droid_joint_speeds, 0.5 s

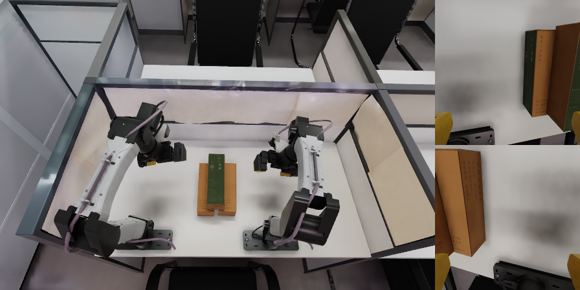R joints -12 77 67 -83 -18 -12, 207 -222 171, 2 31 -95, 0 -95 -31, 93. L joints -14 71 77 -81 12 -18, 216 140 230, 18 -25 -95, 2 -97 26, 93. Camera -172 -13 931, 54 -2 -84, 0 -100 3

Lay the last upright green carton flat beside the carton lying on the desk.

[0.00, 0.00, 0.00, 0.00, 0.00, 0.00, 0.00, 0.00, 0.00, 0.00, 0.00, 0.00, 0.01, 0.00]
